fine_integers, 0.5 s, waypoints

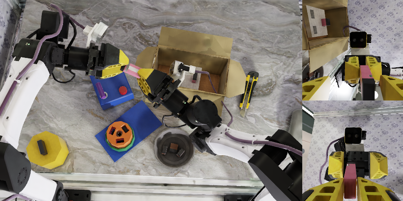R 310 47 281, 54 79 30, 10 29 -95, 13. L 333 98 285, 3 -95 -32, -10 -32 94, 54. Camera -3 -5 935, 35 3 -94, 4 -100 -2
31001,4709,28094,-12107,4264,-4475,1281,33302,9849,28503,18965,-709,941,5392

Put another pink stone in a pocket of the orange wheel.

31101,4708,27902,-12227,4256,-4390,0,32740,9578,29561,18883,-956,1174,5536
